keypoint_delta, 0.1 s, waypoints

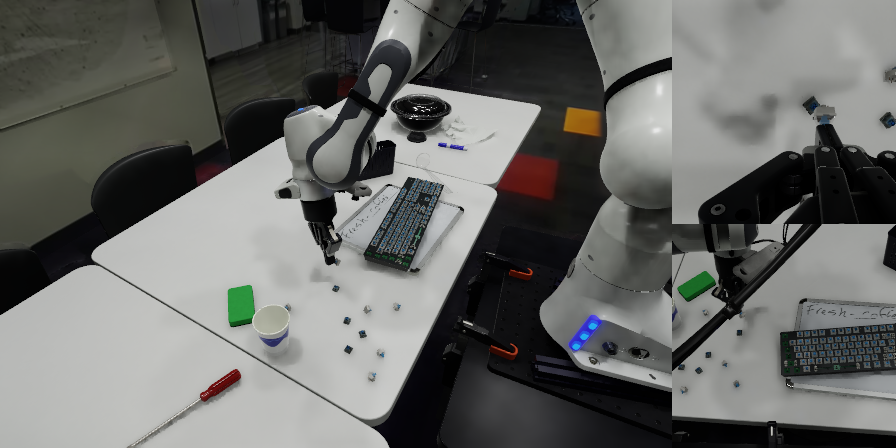R -26 601 657, 15 97 -18, 46 -23 -86, 2. Camera 689, -1 60 80, 100 2 0

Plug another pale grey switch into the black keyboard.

R567498533469492457470492469
